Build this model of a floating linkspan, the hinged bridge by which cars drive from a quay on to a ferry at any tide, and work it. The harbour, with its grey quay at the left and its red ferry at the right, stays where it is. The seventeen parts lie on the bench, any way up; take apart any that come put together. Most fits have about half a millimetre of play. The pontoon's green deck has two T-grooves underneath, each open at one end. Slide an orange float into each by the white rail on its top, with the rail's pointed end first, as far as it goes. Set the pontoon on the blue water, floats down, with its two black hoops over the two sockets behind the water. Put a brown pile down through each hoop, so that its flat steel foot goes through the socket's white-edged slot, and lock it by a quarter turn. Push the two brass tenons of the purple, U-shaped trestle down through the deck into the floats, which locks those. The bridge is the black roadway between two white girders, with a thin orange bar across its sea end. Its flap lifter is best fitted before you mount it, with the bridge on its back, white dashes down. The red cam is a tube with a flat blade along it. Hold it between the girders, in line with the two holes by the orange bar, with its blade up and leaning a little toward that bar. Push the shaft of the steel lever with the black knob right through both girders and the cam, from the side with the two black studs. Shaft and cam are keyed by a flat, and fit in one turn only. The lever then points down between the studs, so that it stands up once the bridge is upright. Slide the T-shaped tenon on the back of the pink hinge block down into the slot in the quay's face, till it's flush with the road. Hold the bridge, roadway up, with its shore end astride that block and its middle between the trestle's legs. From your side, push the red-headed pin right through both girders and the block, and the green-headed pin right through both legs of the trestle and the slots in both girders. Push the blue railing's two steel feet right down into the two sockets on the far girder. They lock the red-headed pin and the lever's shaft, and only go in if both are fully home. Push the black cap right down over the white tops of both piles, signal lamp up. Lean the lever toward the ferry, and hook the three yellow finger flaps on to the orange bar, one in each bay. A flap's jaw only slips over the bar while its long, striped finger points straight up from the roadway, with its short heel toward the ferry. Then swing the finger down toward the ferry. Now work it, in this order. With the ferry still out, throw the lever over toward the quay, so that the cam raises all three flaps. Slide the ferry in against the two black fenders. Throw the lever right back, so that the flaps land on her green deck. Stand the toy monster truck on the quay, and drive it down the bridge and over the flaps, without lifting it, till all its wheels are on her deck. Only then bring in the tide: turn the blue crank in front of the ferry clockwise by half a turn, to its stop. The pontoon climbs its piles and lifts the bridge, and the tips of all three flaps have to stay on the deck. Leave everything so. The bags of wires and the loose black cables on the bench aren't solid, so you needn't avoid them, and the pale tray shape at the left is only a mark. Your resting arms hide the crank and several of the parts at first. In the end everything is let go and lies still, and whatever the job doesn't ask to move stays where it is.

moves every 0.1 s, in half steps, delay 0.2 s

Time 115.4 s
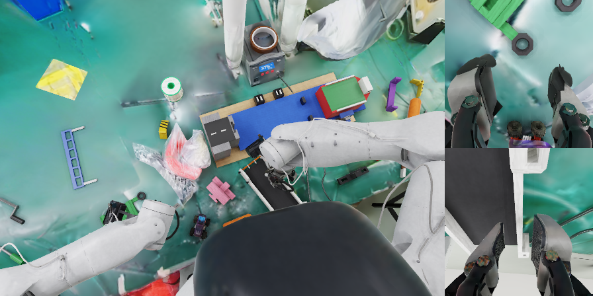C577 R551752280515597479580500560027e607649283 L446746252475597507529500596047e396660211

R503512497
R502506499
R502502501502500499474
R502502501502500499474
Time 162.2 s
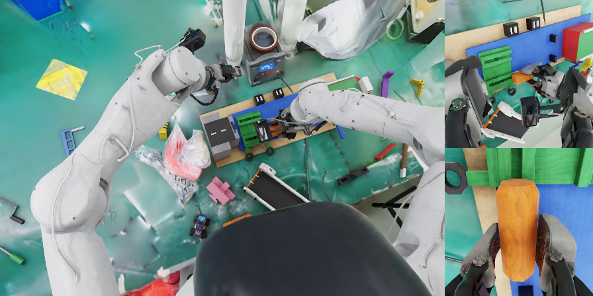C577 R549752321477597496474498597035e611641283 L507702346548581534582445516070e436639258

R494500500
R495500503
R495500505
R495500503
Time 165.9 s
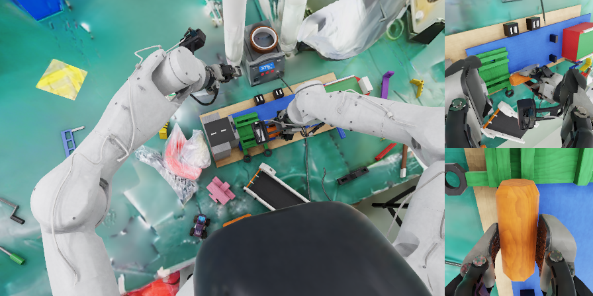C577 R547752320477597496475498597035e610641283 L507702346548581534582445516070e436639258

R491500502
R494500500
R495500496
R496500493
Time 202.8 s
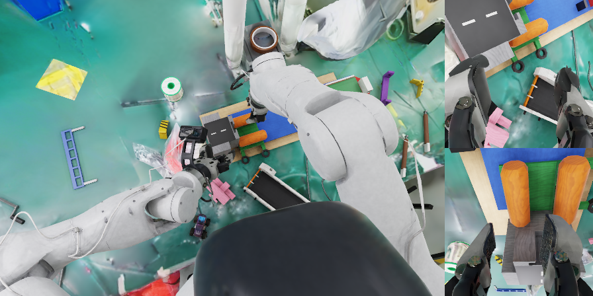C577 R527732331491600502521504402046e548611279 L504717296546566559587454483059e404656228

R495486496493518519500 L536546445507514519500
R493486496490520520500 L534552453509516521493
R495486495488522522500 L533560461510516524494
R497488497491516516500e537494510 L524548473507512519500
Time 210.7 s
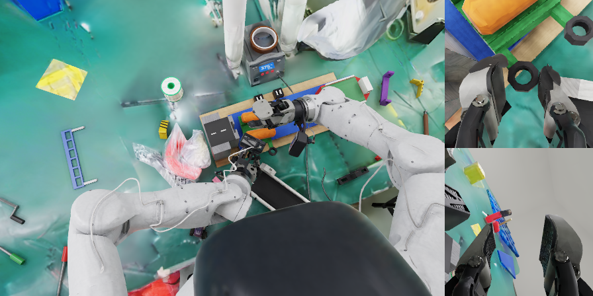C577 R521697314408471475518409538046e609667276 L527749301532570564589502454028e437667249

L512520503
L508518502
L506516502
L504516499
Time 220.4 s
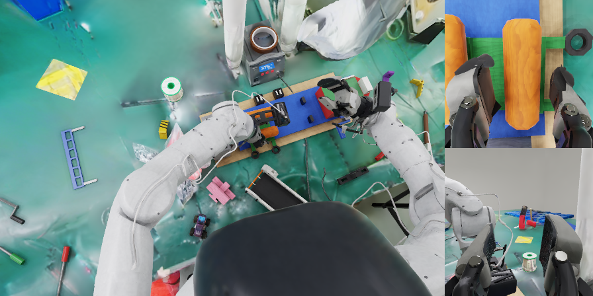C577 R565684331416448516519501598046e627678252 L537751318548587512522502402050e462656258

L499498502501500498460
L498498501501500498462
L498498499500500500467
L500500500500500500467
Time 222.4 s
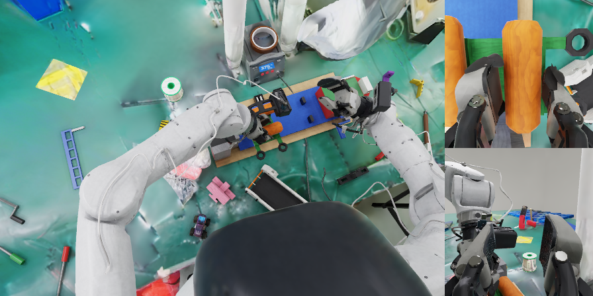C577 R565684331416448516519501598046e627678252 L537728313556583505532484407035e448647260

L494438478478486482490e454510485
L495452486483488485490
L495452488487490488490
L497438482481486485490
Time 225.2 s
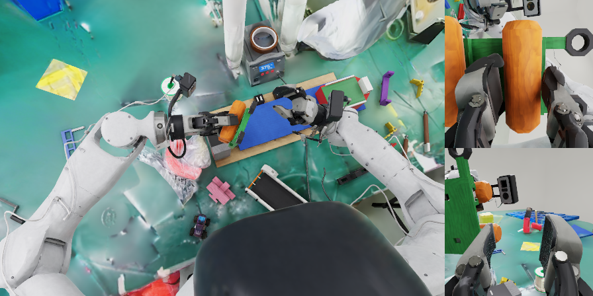C577 R531680323416449517519500598046e624682250 L509674306599506514507401489035e407662229

R427490478 L454518510489488480490e499532466
R427486480 L452520510489488480490e499532466
R432488482 L452518510491486481490
R456490486 L469512506495492488490
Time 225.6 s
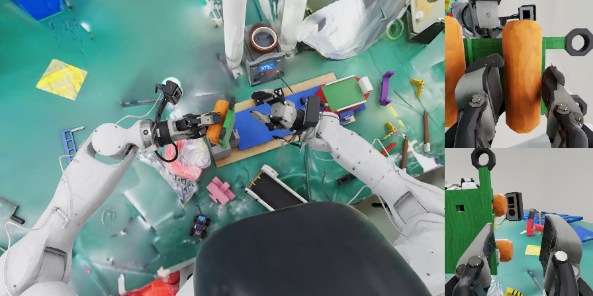C577 R517678320416449517519500598046e620686251 L499678308597494523494400497035e406667223

R464492488 L476516504496494491490
R463492490 L476518504496494491490
R464492488 L479524502496494491490
R471494492 L482518503496496493490
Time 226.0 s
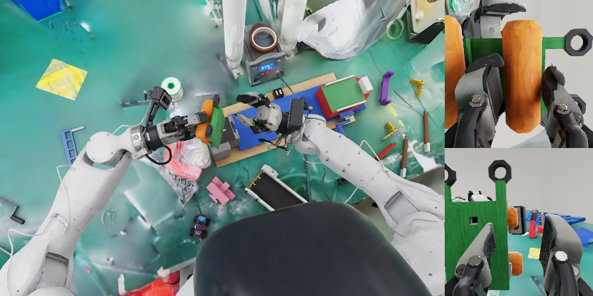C577 R508677317416449517519500598046e616688252 L494681309595487529487401500035e406670220

R477494494 L487512503498496493490
R479494492 L489508503
R483496493 L491508502499498496490
R485496494 L491506502
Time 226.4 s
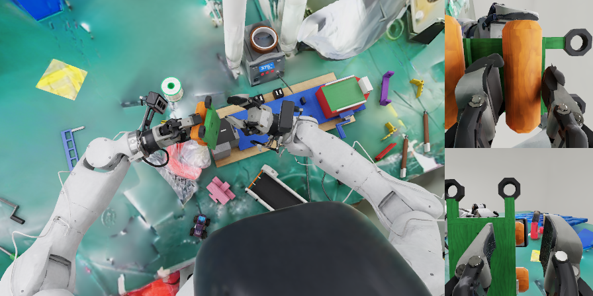C577 R504677316416449517519501598046e613690252 L490684309594484531483402502035e407672218

R485496496 L493506502499498496490
R485496496 L493506502
R487498494 L494506500499498496490
R491498495 L496502501
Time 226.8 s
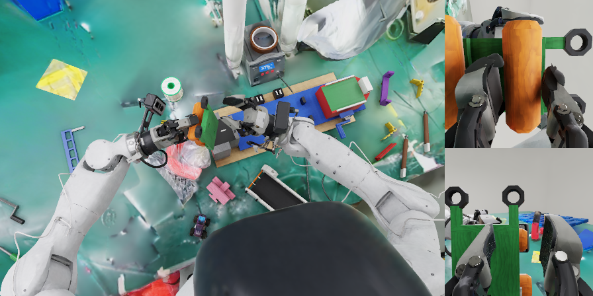C577 R502676316416448517519501598046e612690253 L489686310593482533481402502035e407673218

R495498496
R497498497
hold
hold
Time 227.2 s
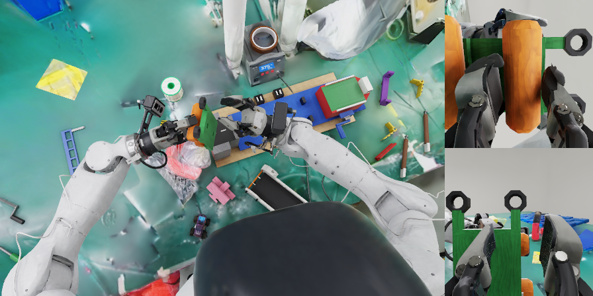C577 R501676315416449516519501598046e611691253 L488687310592482533479402503035e407673217

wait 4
R483492502501498504500
R466486503502498507500
R474490503502498507500
R482490505
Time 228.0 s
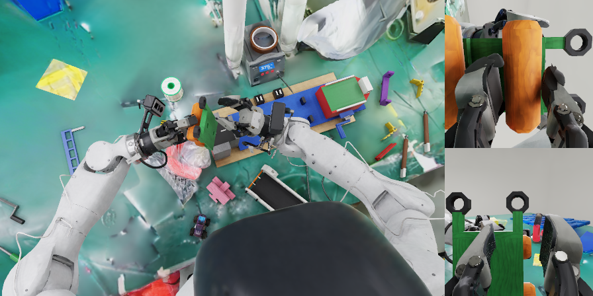C577 R498675315417447515518500598046e609691253 L488686310592481533479402502035e408673218

R479488509
R473482507
R475482508
R479486507
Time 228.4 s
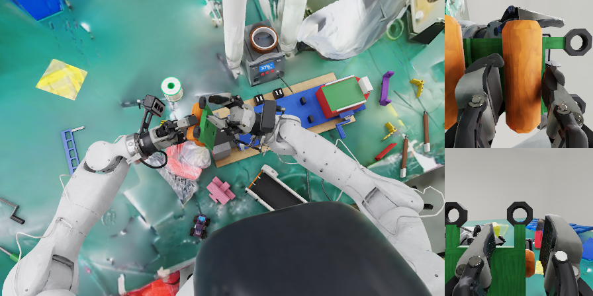C577 R492672316418445514517500599046e604693256 L488686310592481533479402502035e408673218

R484488506
R493496504
hold
R501502502500502500460
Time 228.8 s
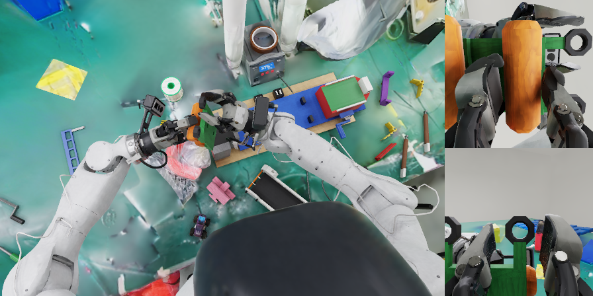C577 R489669316418445514517500599046e602693257 L488686310592481533479402502035e408673218

R501502502500502500460
R501502502500500500468
R499502502500500500473
R499502502500500500473
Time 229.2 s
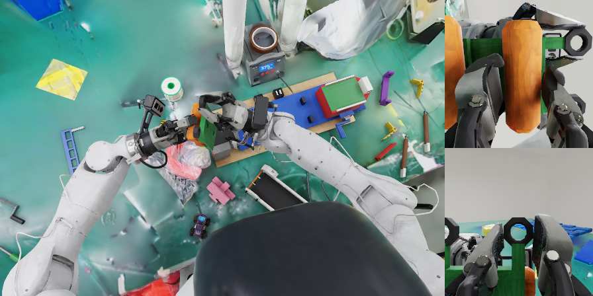C577 R489669317418445514518500598028e602693257 L488686310592481533479402502035e408673217

R500502500500500500473
R502500501
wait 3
L500500500500500500514
L500500500500500500514
L500500500500500500512
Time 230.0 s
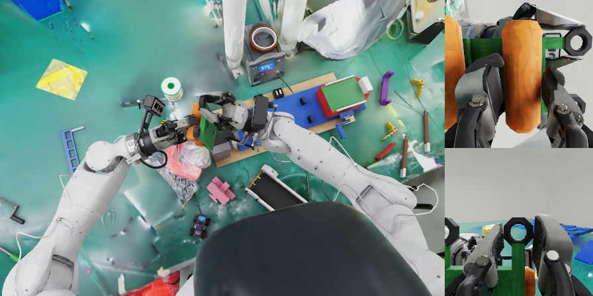C577 R489669317418445514518500598028e601693257 L488687310592481533479402502035e408673217

hold
hold
hold
hold
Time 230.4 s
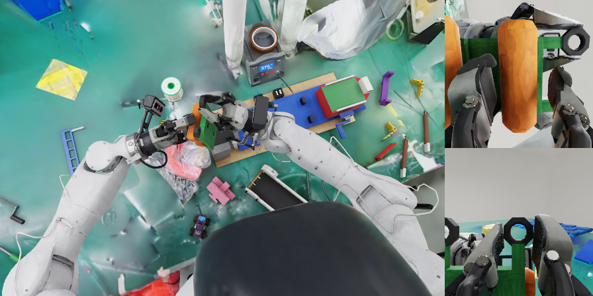C577 R489669317418445514518500598028e602693257 L488686310592481534479402502047e407673217

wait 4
R521516514497510489490 L481504493
R542534530494520476490 L462508486
R537526525495516482490 L465508490
R530522519494514484490 L453506489
R530522519493516479490 L439510481
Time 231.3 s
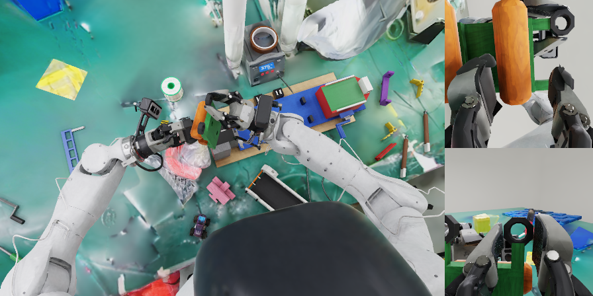C577 R493673320414453522525500597029e608691255 L484688308593481533479402503048e406673216

R530518519495514480490 L440516484
R538522521495516480490 L469510493
R548530530492522477490 L492502500
R537522523492516483490
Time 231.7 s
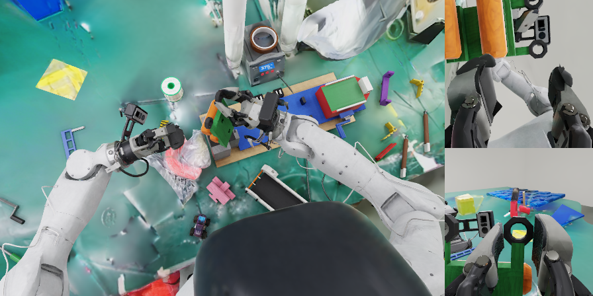C577 R500679325412469535537501593028e616688252 L475689305592481533479402502048e404671212

R536520520492514485490
R544530529489518478490
R537524523492514483490
R532518519492516485490e519492484
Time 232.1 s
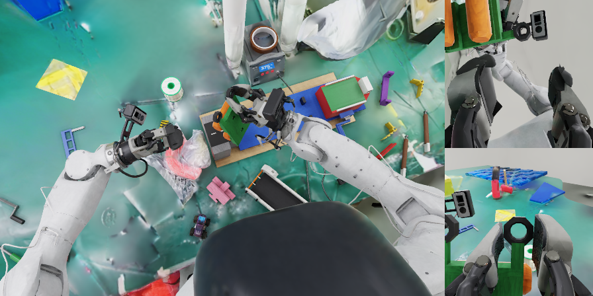C577 R509686331414485548549501587028e622685249 L475689305592481533479402502048e404671212

R537524525485522477490e519490484
R550530530484524477490
R554530531485522479490
R535522522490514485490
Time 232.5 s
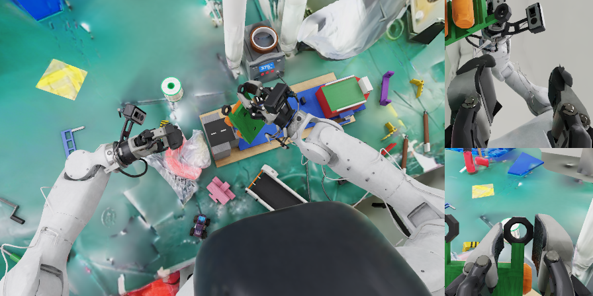C577 R516692336420502561561501580028e627682247 L474689305592481533479402502048e404671212

R535520522487514486490
R546528529484520483490
R537516525491514487490
R529514522487514488490
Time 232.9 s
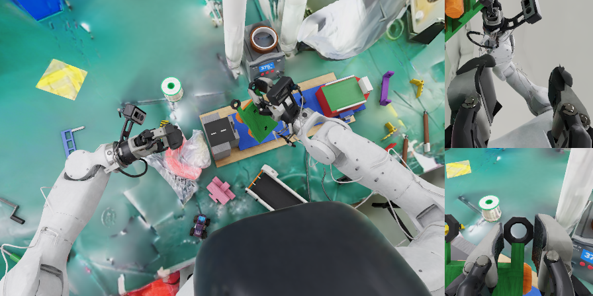C577 R525700341430519569571502571028e629679246 L474689305592481533479402502048e404671212

R538522527480522482490
R549524534480524482490
R549524534479522484490
R536516527487514488490
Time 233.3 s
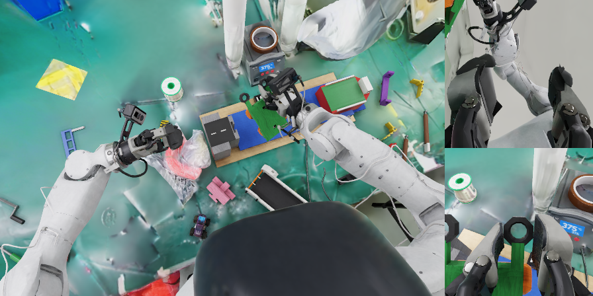C577 R532705345441534573578502562028e630677248 L474689305592481533479402502048e404671212

R536518528486514490490
R545530531480520488490
R536522527486516492490e487510511
R529516522486516492490e482510514
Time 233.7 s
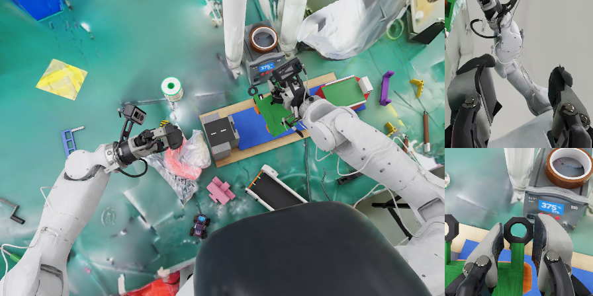C577 R542711352456551574587502550028e628677251 L474689305592481533479402502048e404671212

R531520523482518491490
R527512524486514492490
R521508520489512495490
R521510516491510495490
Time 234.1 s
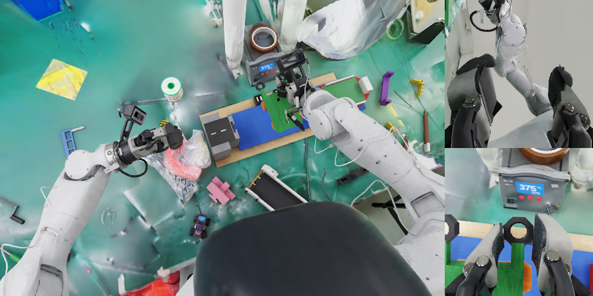C577 R548716355467562571591502541028e625678254 L474689305592481533479402502048e404671212

R519510514493508496490
R515508512494506498490
R511506511494506498490
R510506509494506498490
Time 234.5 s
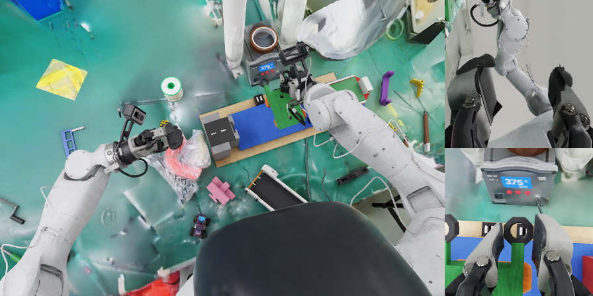C577 R551718357472566569593502536028e624678256 L474689305592481533479402502048e404671212

R510504509496504499490
R512506509497504497490
R511506507497504497490
R505502505
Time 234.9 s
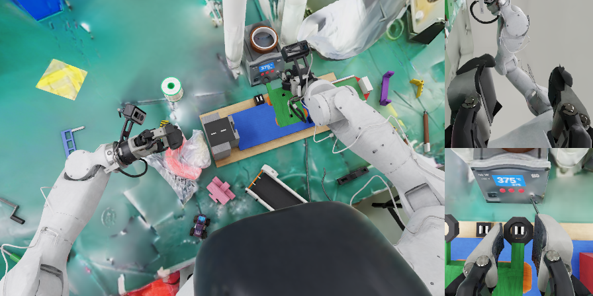C577 R554720359475570567594502533028e622678258 L474689305592481533479402502048e404671212

R503500505
hold
hold
hold
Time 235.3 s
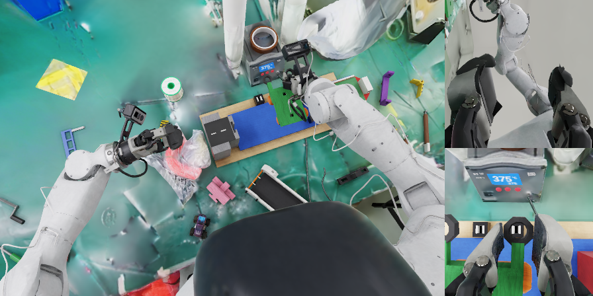C577 R554720359476570567595502532028e622678258 L474689305592481533479402502048e403671212

R502528501494500498490 L523510513502496517500
R502558499489498495490 L549522526504492532500
R501578496487498494490 L563520528505494535509
R501576498489496495490 L563522526505494535509
R500566500490496497490 L565522528505494536510
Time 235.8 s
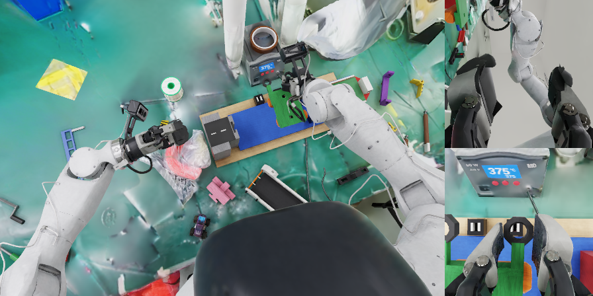C577 R554729359478575562594501533028e620679259 L481693310592497538497400500050e403669214

R502560501492498498490 L567522527505494536505
R502546501 L565520526505494535507e517504528
R500540500 L565522526505494535505e521508531
R501524498 L564518530505492535508
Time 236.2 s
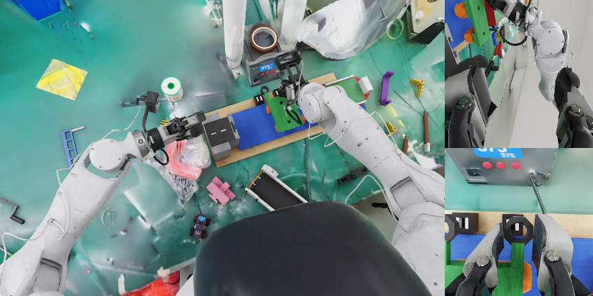C577 R554741359477578558594501535028e616682260 L493700316587521544524403498061e405668220

R501510498 L565518528505494535506
L565520526507494535505
L567522529506494537500
L562520523503494534500
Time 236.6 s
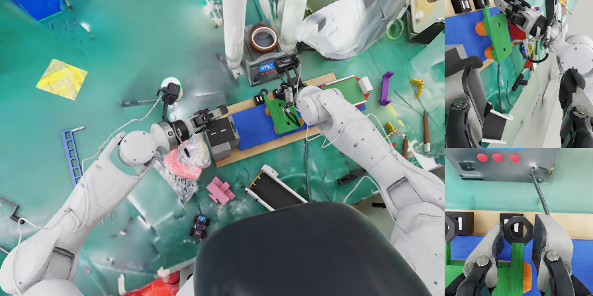C577 R555744359478578558594501535028e616683259 L504705323576540551548413497069e410668228

L552514521503496528500e547508542
L541512517504496522500e541508532
L524506511501498511500
L519508507501498511500
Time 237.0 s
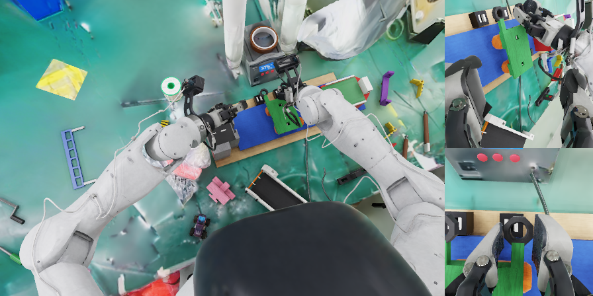C577 R555744359478578558594501535028e616683259 L515708328564554555566425498070e418669236

L516512511503496513500
L523508508503498511500
L517506507502500509500
L513506506500500508500
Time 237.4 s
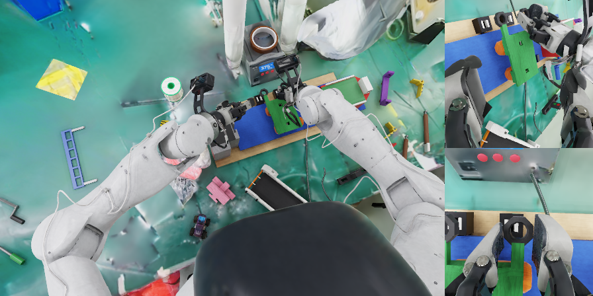C577 R555744359477578558594501535028e616683259 L518710330559557557571430498070e423669240

L511506505500498508500
L511506505502498509500
L511506505502498507500
L509506505500500506500
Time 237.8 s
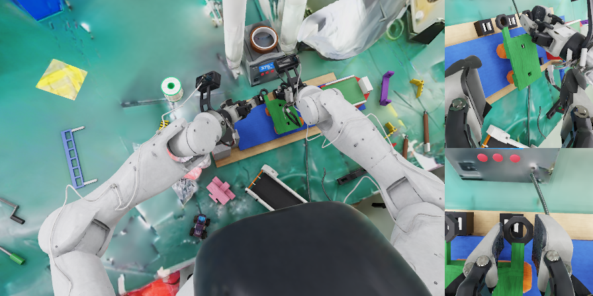C577 R555744359477578558594501535028e615683259 L521710331555560558575433499070e426668242

L503504503
hold
hold
hold
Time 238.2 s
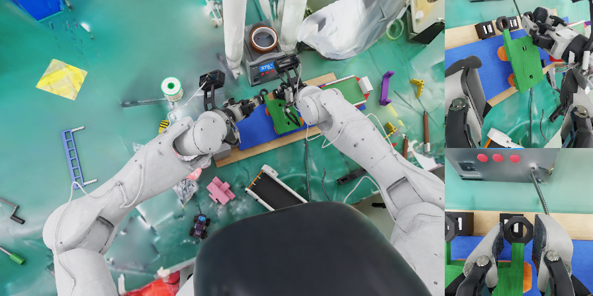C577 R555744359477578558594501535028e615683259 L522711332553561558576435499070e427668244

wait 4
R510506503499500498490
R521512506
R527514507
R525512507497502497490
R520510503
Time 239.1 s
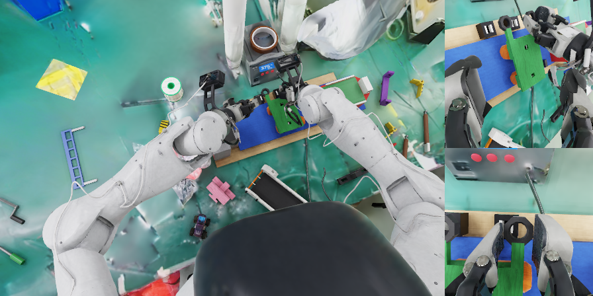C577 R556745360478579558594501535028e615683260 L522711332553561558576435499070e427668244

R514504502
R514504502
R516504502
R514502502
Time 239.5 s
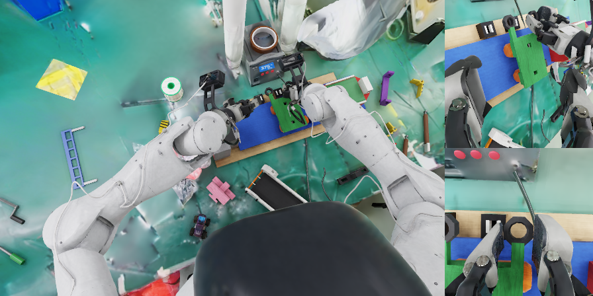C577 R560747361479579557594500535028e616682260 L522711332553561558576435499070e427668244

R512502501
R512502501
R512502501
R510502501
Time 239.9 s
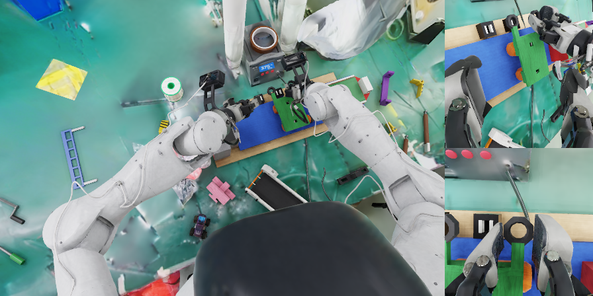C577 R562747362479579557594500535028e616682260 L522711332553561558576435499070e427668244

R506502500
R504502499
hold
hold
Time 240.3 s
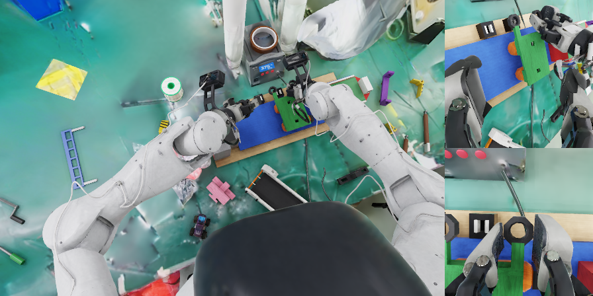C577 R563747362479580557594500534028e617682260 L522711332553561558576435499070e427668244

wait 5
R493498496
R487494494496500499490
R472496490
R461494491
R468498489
R475498491
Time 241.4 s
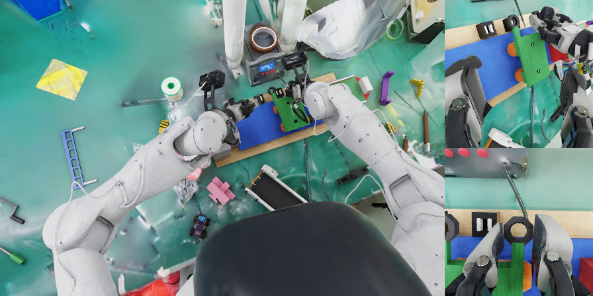C577 R561746361480581556594500533028e616682260 L522711332553561558576435499070e427668244

R477498494
R474500491
R475498493
R485498496
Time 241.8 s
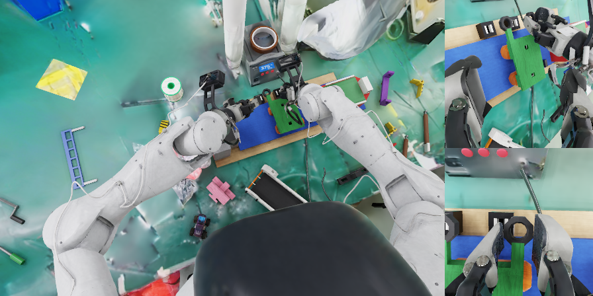C577 R556746359480581556594500534028e615683260 L522711332553561558576435499070e427668244

R485498496
R483500495
R479500494
R483500495
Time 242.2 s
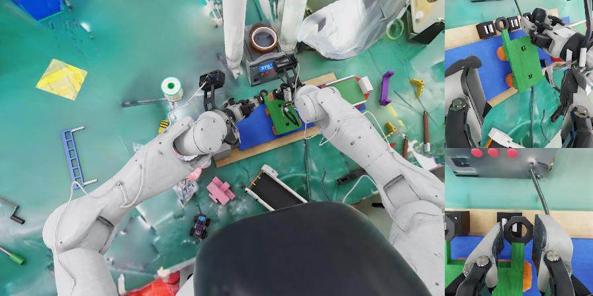C577 R555746359480581556594500534028e614683261 L522711332553561558576435499070e427668244

R488498497
R492498498
R494498498
R494498498
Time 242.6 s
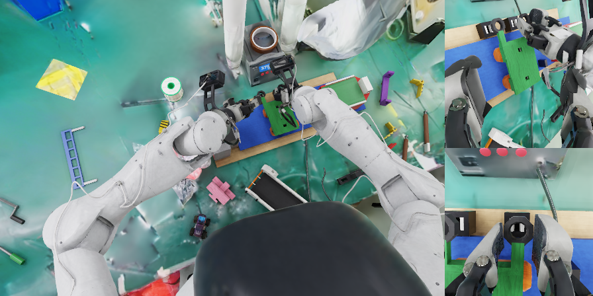C577 R553747358480581556594500534028e613684261 L522711332553561558576435499070e427668244

R494498498
R496498499
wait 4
R498504499
R498506499
R500506500
R506506502
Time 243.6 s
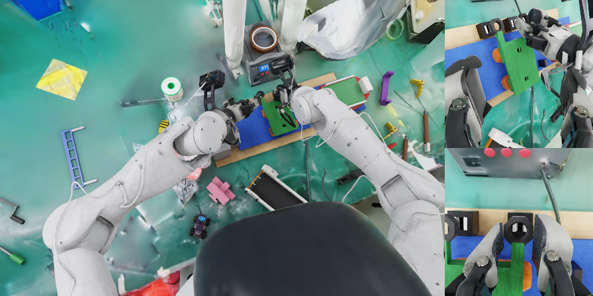C577 R551747358479581556594500535028e613684261 L522711332553561558576435499070e427668244

R504506501
R504504501
hold
hold
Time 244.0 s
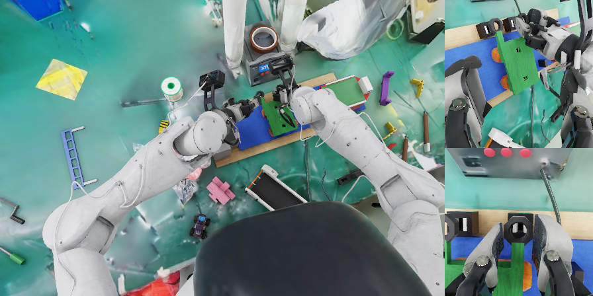C577 R552747358480581556594500534028e612684261 L522711332553561558576435499070e427668244

hold
R502502501498500499514
R500502500498500499513
R500502500500500500511
R499502498
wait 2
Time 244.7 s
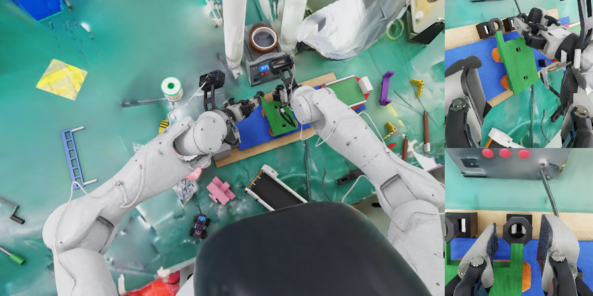C577 R552747358480581556594500534040e613684261 L522711332553561558576435499070e427668244

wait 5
R505482489 L482506522500500492500
R509466475 L462512541500500484500
R510468480 L455514542499496487500
R511456482 L458514540497496487500
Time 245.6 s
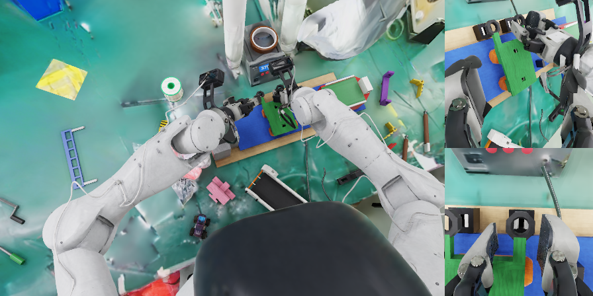C577 R552746356480581555594500535040e614683260 L521711334557559558574432497070e427668244

R512440478 L466510540498500483500
R512430480 L457514544498498483500
R525442490502488494500 L454516547499498481500
R541452501501476488500 L450516553499498481500
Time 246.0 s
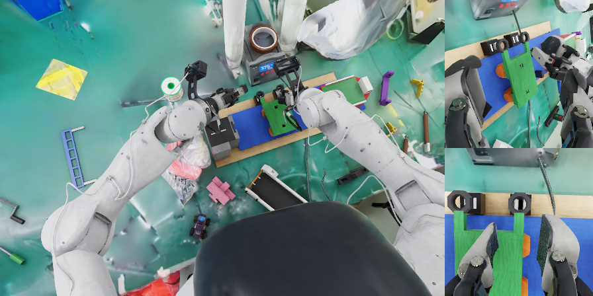C577 R554734351480581555594500535040e621679258 L512714343563552558565424498070e427669243

R543462510503482490500 L457514542499496487500
R537470508503478488500 L480506521500496494500e513512499
R539480502502468484500 L498498506e507510496
R546482504501468482500
